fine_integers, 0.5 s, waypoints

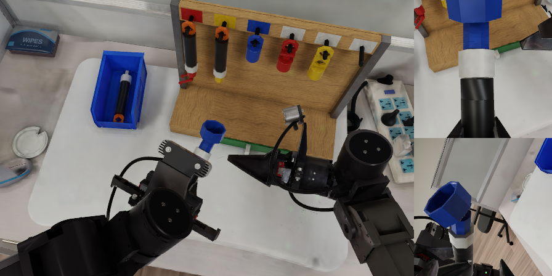R 332 -8 272, 8 99 -12, 38 -14 -91, 48. L 281 67 255, 71 -23 -66, -31 -95 -1, 24. Camera 120 1 817, 40 8 -91, 19 -98 0
33185,-843,27171,-16834,-2702,-3579,4844,28134,6655,25524,27240,-4401,12293,2413

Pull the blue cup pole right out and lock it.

32943,4809,27321,-16712,-2328,-3574,4868,28141,6652,25556,27240,-4401,12293,0
